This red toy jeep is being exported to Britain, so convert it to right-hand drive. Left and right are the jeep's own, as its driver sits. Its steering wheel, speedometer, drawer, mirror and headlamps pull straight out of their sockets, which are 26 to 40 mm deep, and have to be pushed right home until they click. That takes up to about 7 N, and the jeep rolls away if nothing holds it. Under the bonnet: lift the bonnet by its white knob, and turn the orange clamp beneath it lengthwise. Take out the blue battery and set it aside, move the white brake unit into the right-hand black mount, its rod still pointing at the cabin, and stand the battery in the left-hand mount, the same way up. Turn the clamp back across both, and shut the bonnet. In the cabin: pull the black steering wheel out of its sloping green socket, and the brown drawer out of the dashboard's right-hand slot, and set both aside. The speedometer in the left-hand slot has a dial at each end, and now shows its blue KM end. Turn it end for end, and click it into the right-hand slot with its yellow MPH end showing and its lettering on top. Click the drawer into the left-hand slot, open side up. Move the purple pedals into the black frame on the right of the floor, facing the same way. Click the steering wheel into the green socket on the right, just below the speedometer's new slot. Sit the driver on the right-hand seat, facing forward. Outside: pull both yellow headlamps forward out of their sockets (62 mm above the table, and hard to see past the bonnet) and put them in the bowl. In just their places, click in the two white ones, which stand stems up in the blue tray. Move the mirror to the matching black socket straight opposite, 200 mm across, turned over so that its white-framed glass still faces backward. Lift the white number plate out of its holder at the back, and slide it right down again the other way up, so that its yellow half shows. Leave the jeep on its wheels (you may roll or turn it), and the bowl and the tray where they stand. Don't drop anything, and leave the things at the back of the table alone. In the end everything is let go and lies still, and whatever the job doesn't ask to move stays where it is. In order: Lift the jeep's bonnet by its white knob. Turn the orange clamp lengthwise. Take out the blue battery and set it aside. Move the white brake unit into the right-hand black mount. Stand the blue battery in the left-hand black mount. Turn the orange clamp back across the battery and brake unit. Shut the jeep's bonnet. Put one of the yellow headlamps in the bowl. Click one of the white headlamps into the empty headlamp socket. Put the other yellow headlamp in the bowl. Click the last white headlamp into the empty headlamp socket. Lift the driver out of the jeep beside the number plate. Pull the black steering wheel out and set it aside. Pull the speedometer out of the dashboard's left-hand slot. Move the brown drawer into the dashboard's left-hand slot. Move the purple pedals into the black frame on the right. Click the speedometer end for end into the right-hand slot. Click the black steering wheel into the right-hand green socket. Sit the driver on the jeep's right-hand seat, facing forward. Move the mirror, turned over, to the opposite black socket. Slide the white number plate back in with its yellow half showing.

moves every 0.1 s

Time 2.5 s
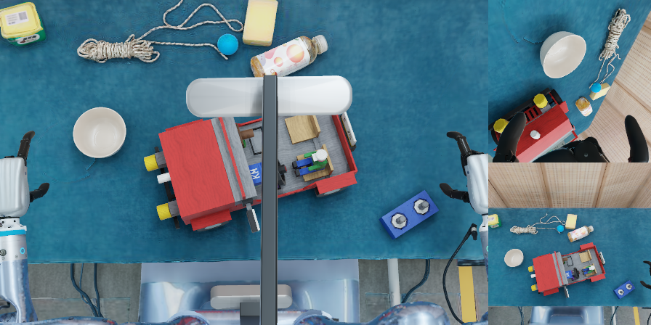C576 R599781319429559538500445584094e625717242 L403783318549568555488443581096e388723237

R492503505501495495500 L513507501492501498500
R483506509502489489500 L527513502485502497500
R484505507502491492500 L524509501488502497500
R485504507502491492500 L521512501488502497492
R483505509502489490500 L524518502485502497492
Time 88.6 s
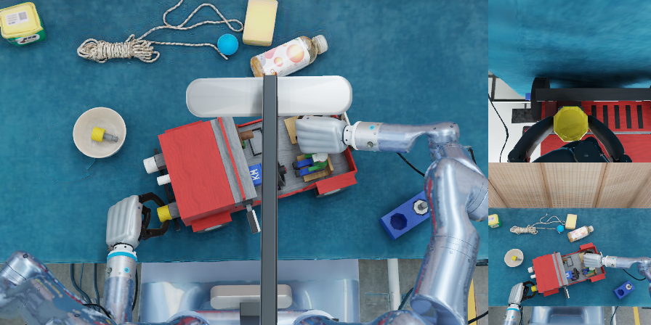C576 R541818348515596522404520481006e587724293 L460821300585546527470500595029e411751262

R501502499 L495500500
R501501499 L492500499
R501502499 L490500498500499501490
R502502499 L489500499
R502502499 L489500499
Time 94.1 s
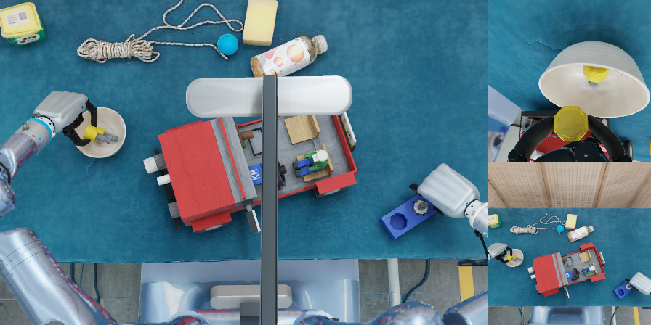C576 R602823309477594474426500567032e618722263 L419813343558575468525521594029e412708286

R501497505
R501497504
R501497504
R502497505
R502498504
R501498502
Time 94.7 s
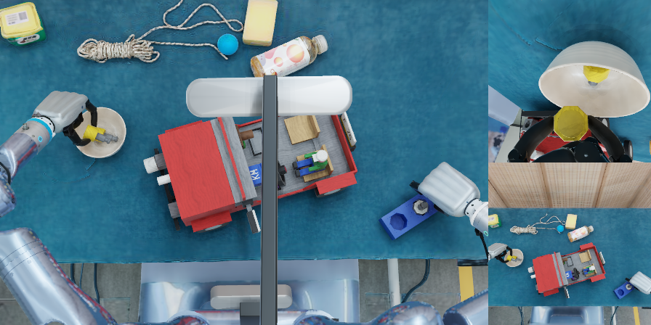C576 R602823310477594475426500567032e618722263 L419813343558575468525521594029e412708286

hold
hold
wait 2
R494505496 L500511500
R489509491500499500500 L500522499
R489510489 L501522498
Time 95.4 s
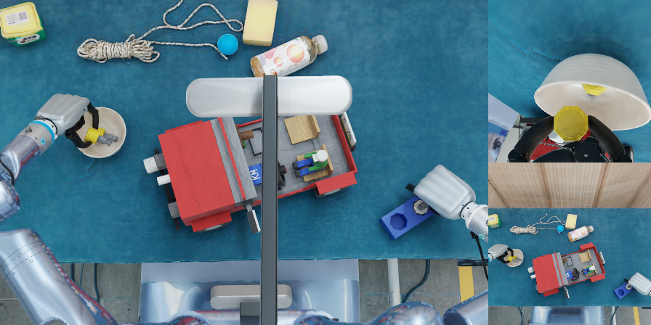C576 R600824308477594475426500567032e618723262 L419819342557575468526521594029e412712286

R492508491 L501515500
R496504495499500500465 L501506501501499499522
R498502497499500500465 L501502500501499499522
R500501499500500500488 L500499501500499499518
R501501500500500500491 L500499500500500500506
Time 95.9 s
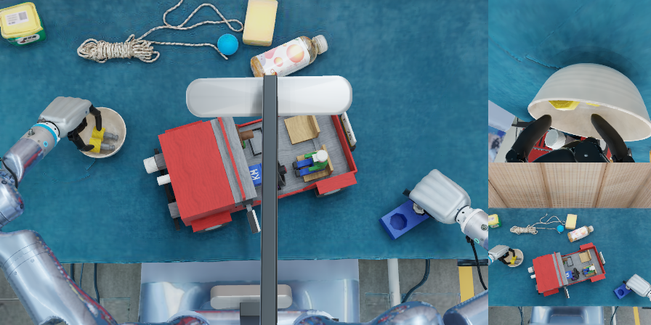C576 R599826307477594475425500567013e619723262 L419821343558575468525521595039e412715286

R500501499500500500491
R499501499500500500491
hold
R500488499 L505480500500499498500
R500476500 L510461500500498497500
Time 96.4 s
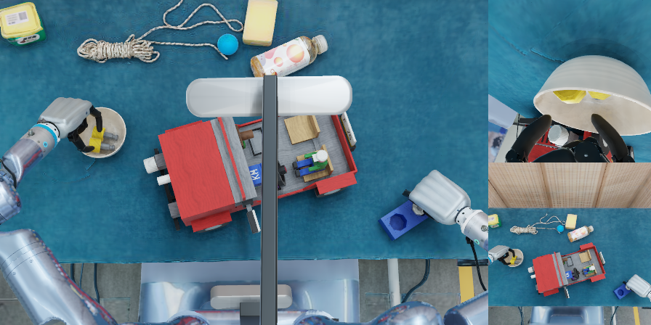C576 R598823306477594475426500567013e619721262 L421817342559574468525521595040e412712286

R492469505498502503491 L523455502502497493500
R483470508496504506491 L535461499502496489500
R476475511496505509491 L537470496501496488500
R474479513496506509491 L532474499501496490500
R472482512496506509491 L529478499501497492500
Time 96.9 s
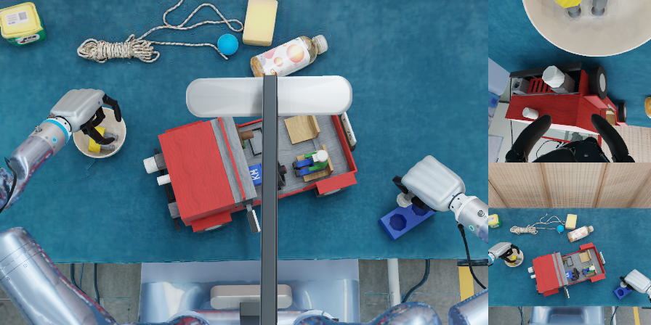C576 R587810310462588470432495573013e618709265 L436800341572564474521515597040e412697285

R472482512496506509491 L530479499502497491506
R471483512496507510491 L531480498502496490506
R472484512496507510491 L530481498501496491505
R472485512495506510491 L532481498501497491506
R471485512495506509491 L533481499501497490506
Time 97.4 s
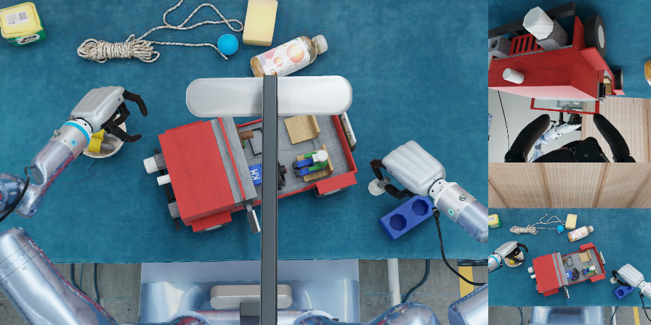C576 R571802315443576468442491581013e616704268 L452791341583552480517509598044e413693284

R471484512496506509491 L532483498501496490500
R471485512496507510491 L532484498501496491505e498501499
R471486513496507510491 L534485497501496490505e499504500
R470487512496507510491 L533486497501496490500
R469488511495507510491 L534490497501496490500
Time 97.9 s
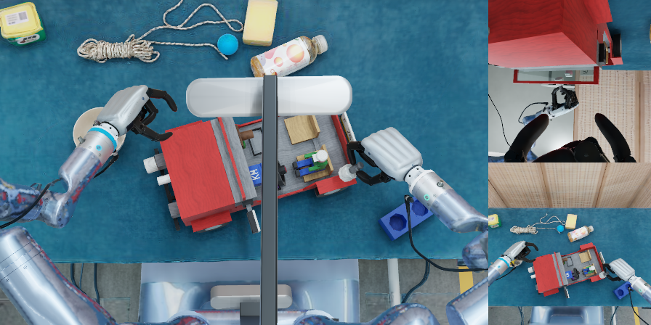C576 R558796320429564471453488587013e615703271 L466784340591540487512505599046e413693285

R468489511495507510491 L537490497501497489500
R469489511496506510491 L536491496501497489500
R468490510496506510491 L536493496501496489500
R468490511496507510491 L538494496501496489500
R468490510495507510491 L537495495500497490500
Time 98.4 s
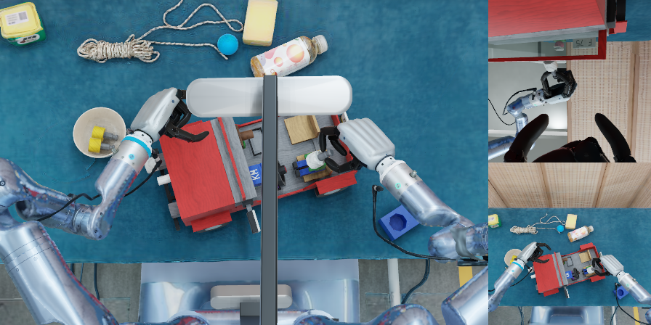C576 R540790326415546476467489594013e612707276 L485779339598521495505500600046e417702289

R468491511495507511491 L522497497500498494500
R466492511496508511491 L508500498
R468492510496507510491
R467492510496507511491
R467493512496508511491
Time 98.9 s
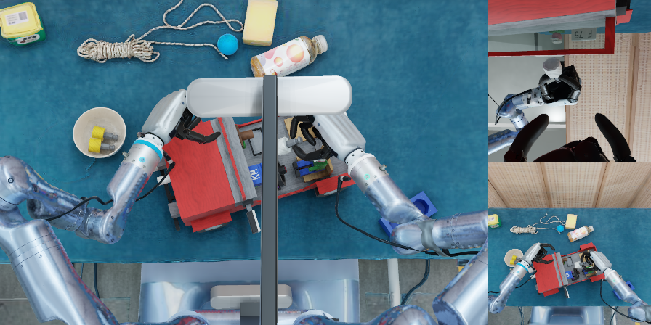C576 R524786331405528485482491598013e606714281 L489779339598517496504500600046e419706291

R467494509496507510491
R468494510496507510491
R467495510496508510491
R470496509497507509491
R481498505498504506491
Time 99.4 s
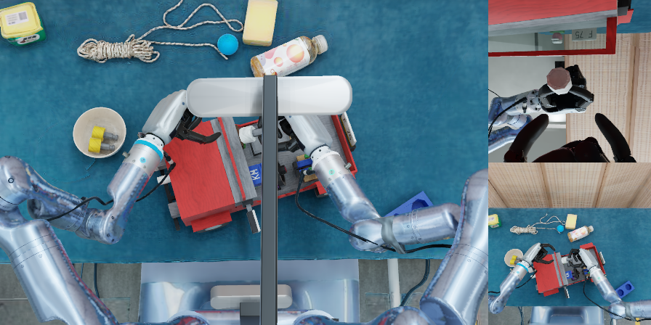C576 R509784335401512495494496600013e597724287 L489779338598517496504500600046e419706291

R486499505499503504491
R486499506499504504491
R484498505499504505491
R487498504499503504491
R490499503499502503491
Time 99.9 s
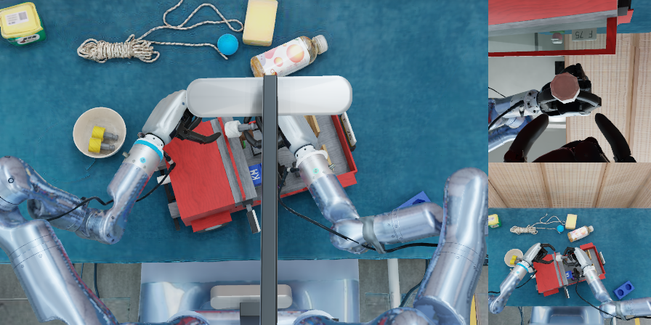C576 R502783337400504501501498600013e591730289 L489779338598517496504500600046e419706291

R492499503499502502491
R493499503499502502491
R493499503500502502491
R493500503500502502491
R494500502
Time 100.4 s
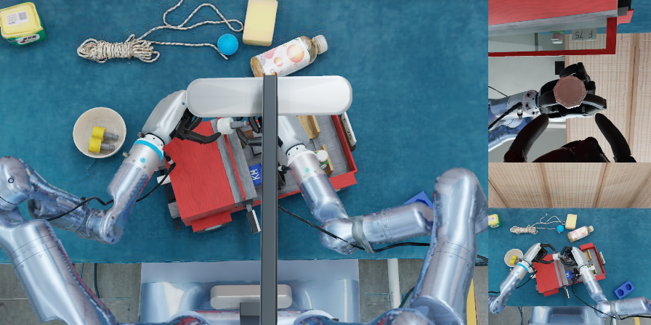C576 R498783338400501504504500600013e588733289 L489779338598517496504500600046e419706291

R497499501
hold
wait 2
L503508500500499499500
L507516500499498498500
L508517500
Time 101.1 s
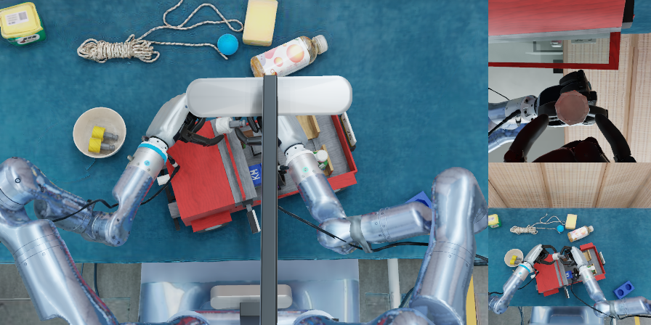C576 R498783339400500504504499600013e588733289 L491783338599516497503501600046e420710291

L506512501
L502505501500500500460
L500501501500500500460
L500500501500500500473
L500500501500500500474
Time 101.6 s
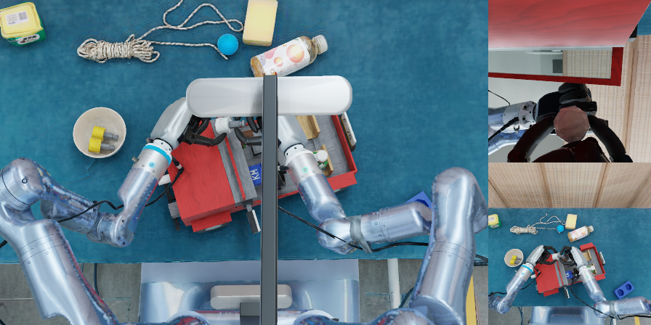C576 R498783338400500504504500600013e588733289 L492785338599515497503501600031e421713292

L500500501500500500474
L500500501500500500474
R500500500500500501525
R500500500500500501525
R500500500500500500516
R500501499499500500505
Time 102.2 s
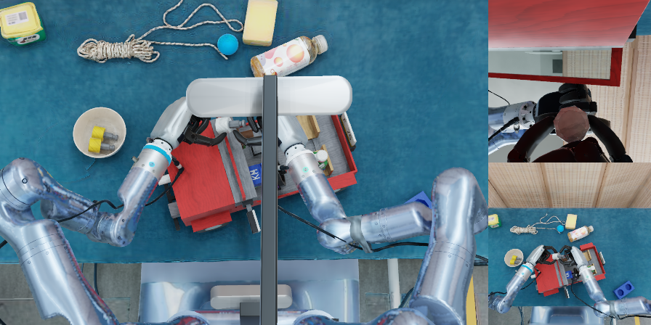C576 R498783339400500504504500600028e588733289 L492785338599515497503501600031e421713292

hold
hold
hold
R510508500 L495496500
R519516499 L491493501
R521516501504495494500 L493494506503492498490
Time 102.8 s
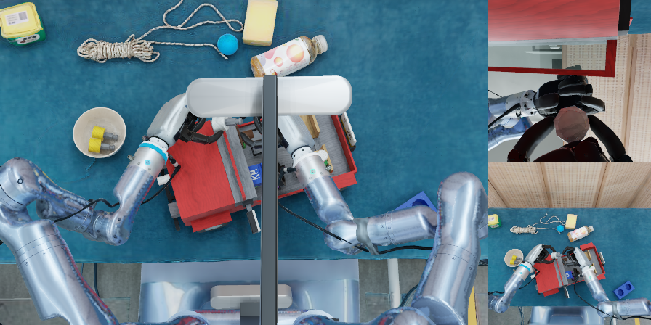C576 R502787338400500503503500600028e591734288 L490783340599515500500500600031e420712291

R515509502509488490500 L497497511505485496490
R511504504509488489500 L488500499502487498490
R510505502508490490500 L474501488500492501490
R507504502507490492500 L467502485499494503490
R508505502506491492500 L469503482499497505490
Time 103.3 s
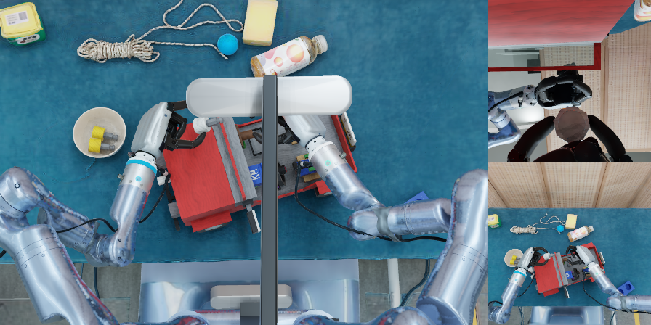C576 R507789340402516486484487598028e595728287 L480783337597516516484497599031e417717289

R508504501506492492500 L471504479498500506490
R507504501507492492500 L470506478497502506490
R505503501505494494500 L478504484498501504490
R505503501505494495500 L479506483498501504490e484495488
R506503501506493494500 L478508478497502505490
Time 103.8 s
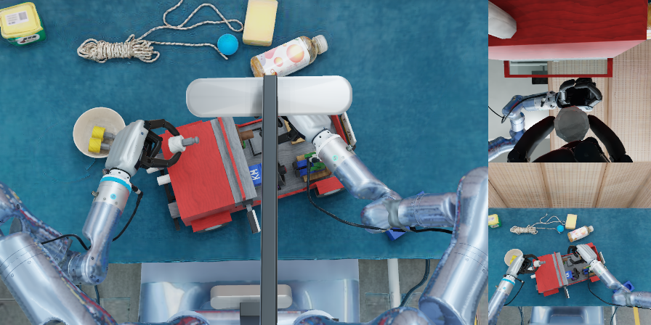C576 R510790340406527478472480594028e596725288 L470786328596523514486499599031e410714285

R508505502507492492500 L472511476496502507490
R505503501505494494500 L481507482498502505490
R505503501505494494500 L483509482498501504490
R506504501506493493500 L481513478498500505490
R508505502507492492500 L477517475497500507490
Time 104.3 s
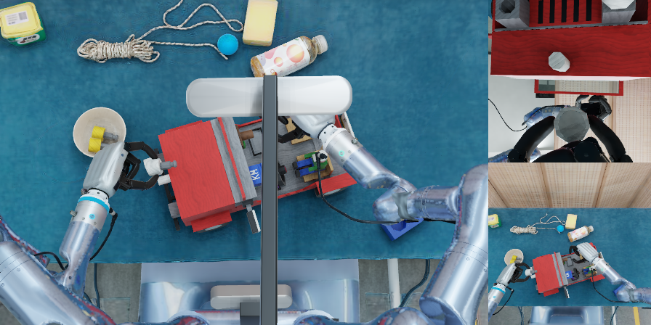C576 R513792341414541470457474587028e596722288 L457792317593535511487503599031e404714279

R505503500505494495500 L485512482497500504490
R505503501505494494500 L488515482498499504490
R506504501506493493500 L487521479499498505490
R508504502507492492500 L486526475498498505490
R505503501505494495500 L491517482499499503490
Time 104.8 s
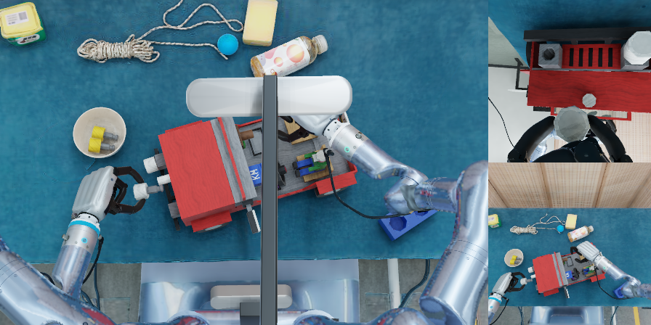C576 R516794342422553465445471578028e595719289 L450801307590543512485505599031e401722274

R505502502506495495500 L496520485500497504490
R506504501507493493500 L498527484501495504490
R507505501507492492500 L499533480500493503490
R505502501505495495500 L499522487500495503490
R506503501507493494500 L504523490501494502490
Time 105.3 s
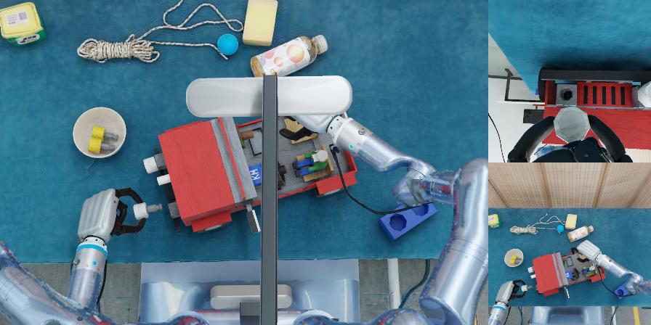C576 R519796343432564464434469569028e594718290 L449814300585549519477503597031e402737267

R509506502510490491500 L507528491504491502490e511542472
R507505501507492493500 L507524490502493501490e510533476
R505505499507492493500 L504509496
R508507500511489490500
R510508501512488488500
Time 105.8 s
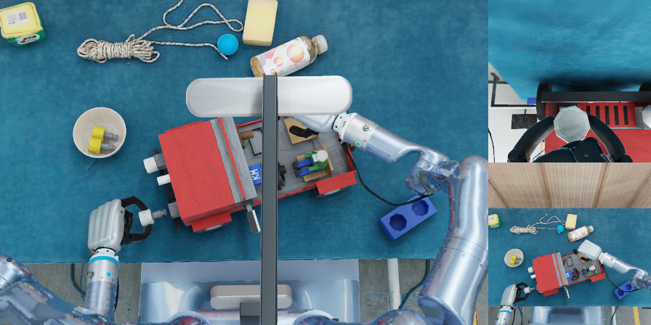C576 R523798344449579466419470551028e592717291 L450820298583550526470500595031e406747260

R510508501512488488500
R510508501512487489496
R510508501512487489500
R509509500512487489500
R509509500512488489500
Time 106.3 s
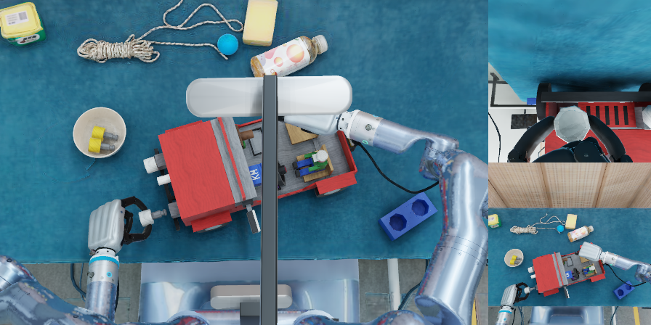C576 R529802345473593477406479527028e590717293 L451820298583550526470500595031e406747260

R510510500512488488500
R510510500511488488500
R510509501511488489500
R510510501512488489500
R511510501512488489500
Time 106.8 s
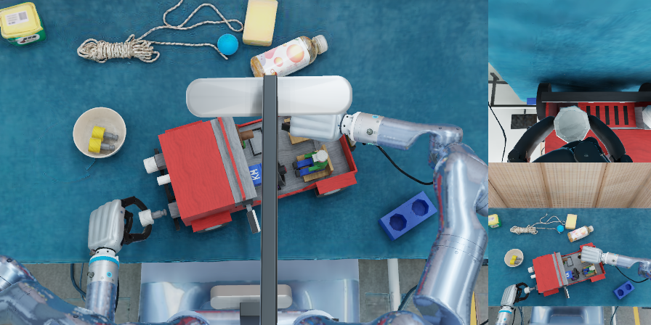C576 R535807346495600496400495503028e588717294 L451820298583550526470500595031e406747260

R511510500511488489500
R510510501511488489500
R510511501511487488500
R510512501511488489500
R509511501509490491500
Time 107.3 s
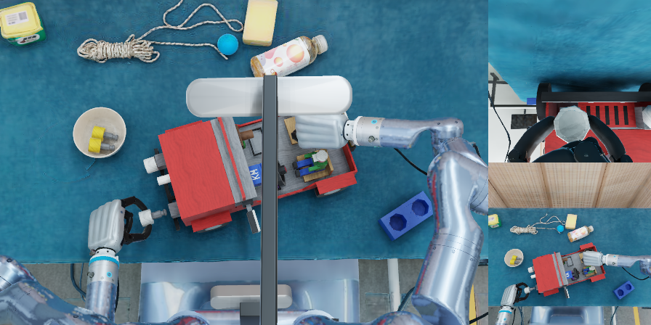C576 R540812347513598517403516484028e586718294 L451820298583550526470500595031e406747260

R507509500506494494500
R503508500503497497500
R500509499
R500509498
R500509498
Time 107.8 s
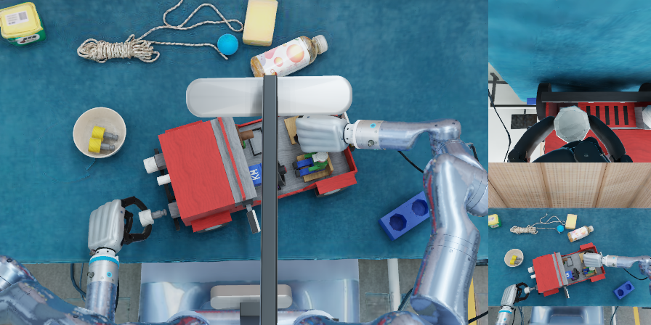C576 R541816348516596522404520481028e586721294 L451820298583550526470500595031e406747260

R500509498
R500508498
R500505498499500500473
R500502499499500500473
R500501499500500500495
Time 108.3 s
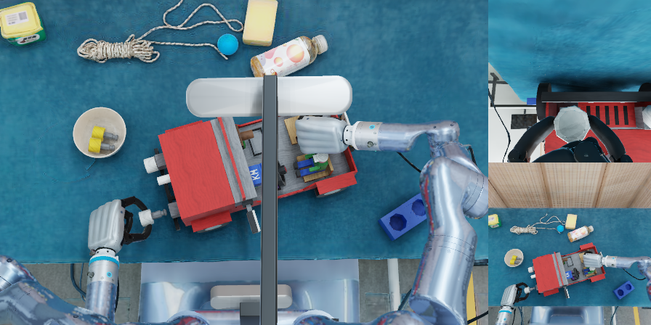C576 R541818348516596521404520481006e585723294 L451820298583550526470500595031e406747260

hold
hold
hold
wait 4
L503500500500501499490
L505501500501502498490
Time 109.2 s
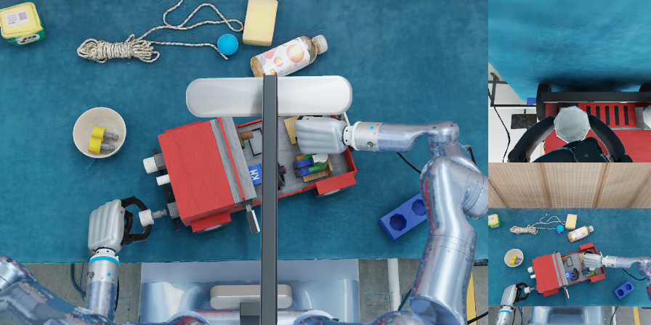C576 R541818348516596522404520481006e585723294 L451821298583549526470499595031e406747260

L507500501501502498490
L507500501
L507500501
L507500501
L508500501
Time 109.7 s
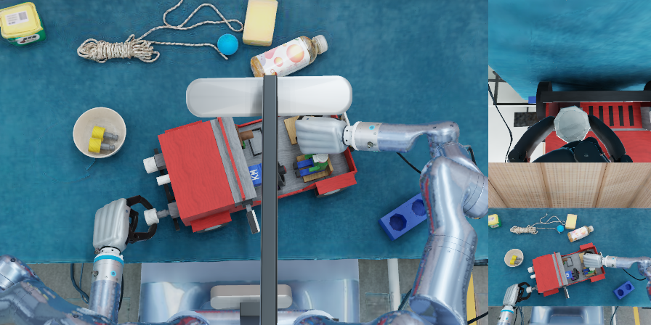C576 R541818348516596522404520481006e585723294 L454821298584548525472499596031e407748260

L508499502
L507499502
L507500502
L508500502
L508499502
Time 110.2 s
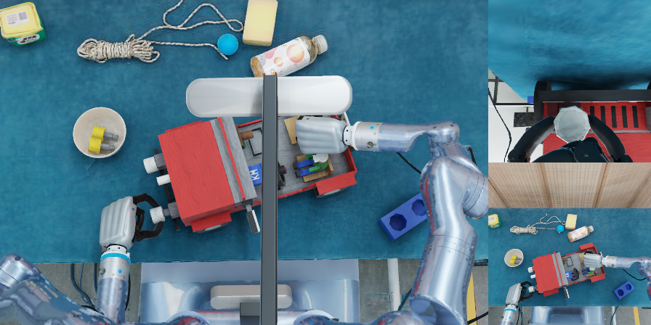C576 R541818348516596522404520481006e585723294 L457821299584548525472499596031e408749261

L508499502
L508499502
L507499501
L508499502
L510499502
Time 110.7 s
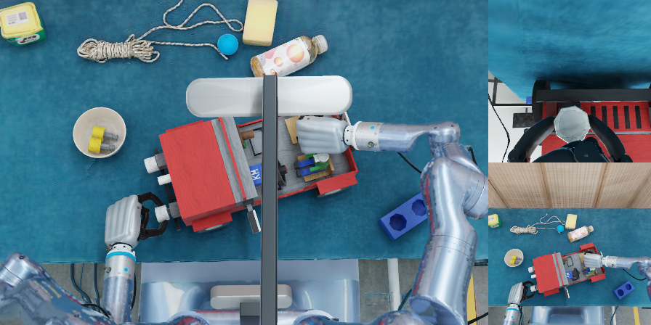C576 R542818348516596522404520481006e585723294 L459821300583549526471499596031e410750262

L510498501
R498501499 L508498501
R498501499 L509499502
R498501499 L510499502
R497501499 L512496500
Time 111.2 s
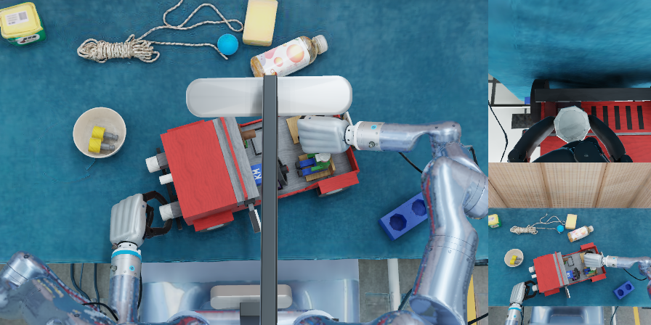C576 R542818348516596522404521481006e586723294 L461821301583549526471499596031e411752262

R496501498 L500500500500500500490
R496501498
R496501498
R495501498
R495501498
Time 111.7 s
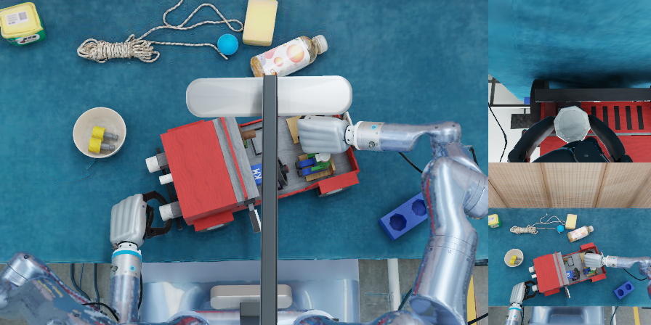C576 R542818348516596522404521481006e586723294 L461821301583549526470499595031e412752262

R496499498 L499499499
R496498498 L497499499
R499498492499502500498 L498499499
R502498487499505500498
R503498485500506501498 L499499501500503501490
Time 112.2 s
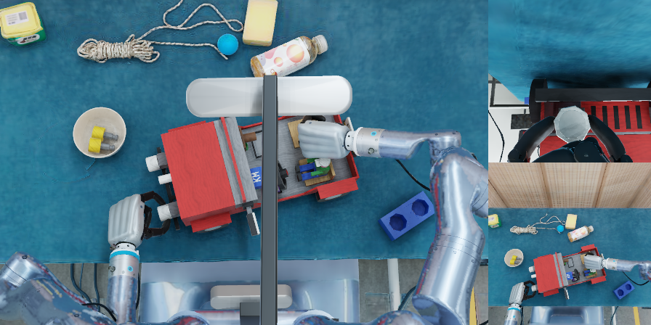C576 R543818345518596521404522484006e588719294 L460821300583549526470499595031e411751262

R502498487500506501498 L499499503500505500490
R501498491499504501498 L499499503500504500490
R500498493499503501498 L499499503500504500490
R500498493500503501498 L499499503500504500490
R500498493500503502498 L499499503500504500490
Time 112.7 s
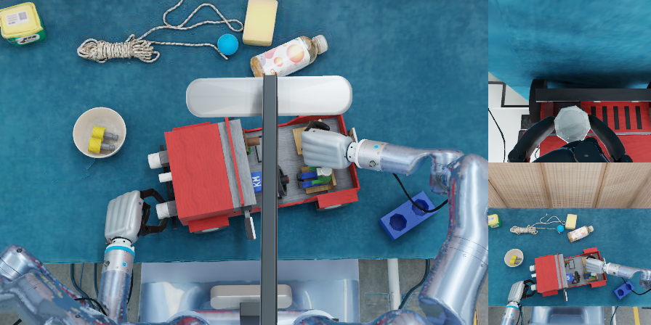C576 R545818340520596520403522492006e593716292 L459821302584550520477500597031e409748265

R500498493500503502498 L499499503501503500490
R498498495 L499499502
R497500498 L499499503500504500490
R497501500 L498499505500506500490
R497501500 L498499504501505500490
